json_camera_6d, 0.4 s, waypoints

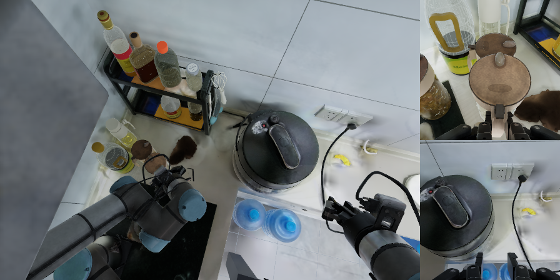R 325 163 571, 13 -17 98, 96 27 -9, 35. L -173 135 879, -41 -14 90, 70 -67 22, 19. Camera 1020, 0 -31 -95
{"right": {"position": [0.325, 0.163, 0.571], "rotation": [0.247, -0.949, -0.196, 0.960, 0.267, -0.086], "gripper": 0.035}, "left": {"position": [-0.173, 0.135, 0.879], "rotation": [-0.576, -0.725, -0.378, 0.704, -0.675, 0.220], "gripper": 0.019}}

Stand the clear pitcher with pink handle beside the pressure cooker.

{"right": {"position": [0.325, 0.163, 0.571], "rotation": [0.247, -0.949, -0.196, 0.960, 0.267, -0.086], "gripper": 0.036}, "left": {"position": [-0.095, 0.102, 0.881], "rotation": [-0.224, -0.923, -0.312, 0.962, -0.261, 0.084], "gripper": 0.000}}
